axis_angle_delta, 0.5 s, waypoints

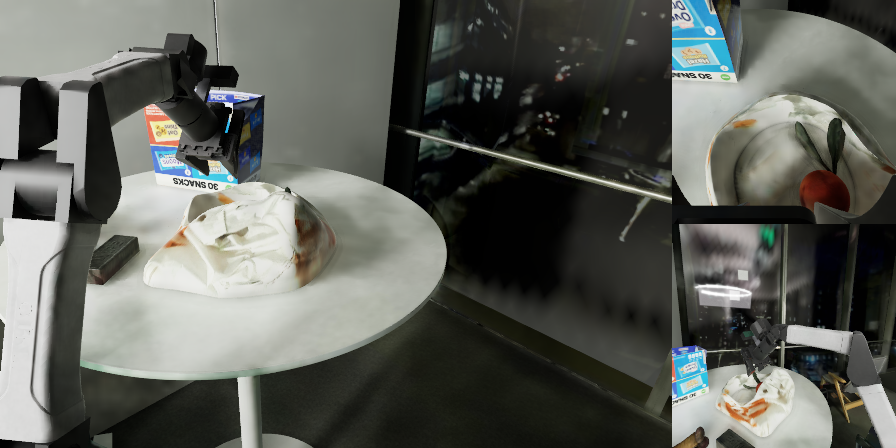R 509 145 164, 75 7 -66, 14 -99 5, 56. Camera -141 -349 442, 84 34 -43, 39 -92 5

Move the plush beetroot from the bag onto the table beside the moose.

position: 4.4 -3.6 -0.7; rotation: -0.58 0.14 0.80 2.4; gripper: 4.8
